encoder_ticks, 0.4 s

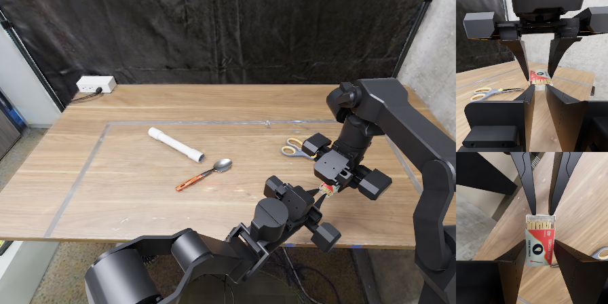R joints 5 117 110 -86 0 -124, 380 -220 140, -3 -1 -100, 78 62 -3, 32. L joints -51 120 56 62 1 0, 350 -178 136, 63 -78 -4, -78 -63 -1, 14. Camera 23 19 632, 68 2 -73, 2 -100 -2
2101,3378,3304,1075,2048,640,32,1472,3411,2681,2749,2055,2052,14

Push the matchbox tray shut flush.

2101,3378,3304,1075,2048,640,25,1471,3432,2720,2730,2050,2055,14
